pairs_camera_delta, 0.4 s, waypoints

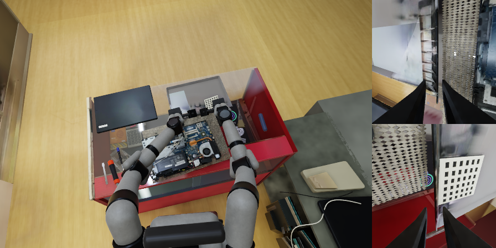R 190 -84 1312, 8 2 100, -24 -97 4, 23. L -46 -32 1287, 7 1 100, 25 97 -3, 23. Camera 1162, -2 -47 -88

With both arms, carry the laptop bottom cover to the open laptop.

R: position x=-5 y=+4 z=+15 rotation rx=+0.4 ry=+0.0 rz=-0.2 grip=+1 | L: position x=+2 y=+7 z=+14 rotation rx=+0.0 ry=+0.3 rz=-0.1 grip=+1
